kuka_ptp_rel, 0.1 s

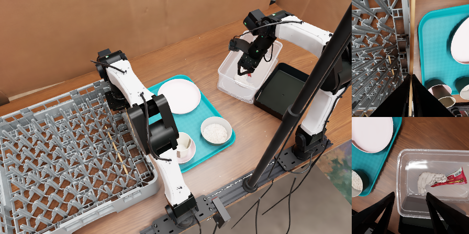R joints 1 100 85 -65 -9 -31, 366 -218 152, 18 16 -97, 55 -83 -3, 58. L joints 3 116 107 -78 0 7, 403 268 149, 5 -1 -100, -9 -100 1, 6. Camera -155 363 941, 47 -25 -84, -47 -88 0

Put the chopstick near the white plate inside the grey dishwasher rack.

R: PTP_REL {A1 1.62, A2 -0.78, A3 -1.02, A4 0.62, A5 0.32, A6 1.14}
R: GRIP(62.1)
L: PTP_REL {A1 2.02, A2 0.00, A3 -0.03, A4 -0.14, A5 -0.04, A6 1.62}
L: GRIP(0.0)
